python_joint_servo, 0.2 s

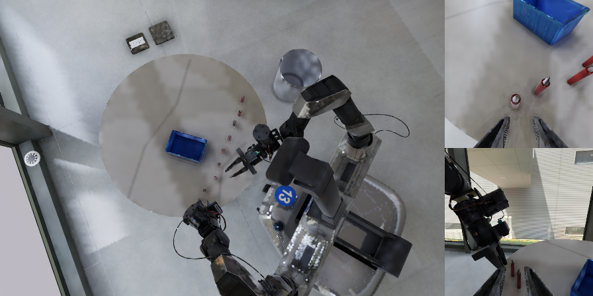R joints 54 104 -52 -52 7 -27, 332 74 585, 42 88 -23, 90 -43 -1, 21. L joints -18 84 -51 3 -1 12, 357 221 477, 38 -27 -89, -46 -89 7, 26. Camera 313 165 1508, 9 -16 -98, -86 -51 0
right.servo_j([0.947, 1.809, -0.915, -0.907, 0.121, -0.475])
right.gripper.move(0.021)
left.servo_j([-0.313, 1.465, -0.897, 0.049, -0.014, 0.213])
left.gripper.move(0.026)

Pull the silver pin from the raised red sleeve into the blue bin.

left.servo_j([-0.251, 1.381, -0.661, -0.258, -0.114, 0.285])
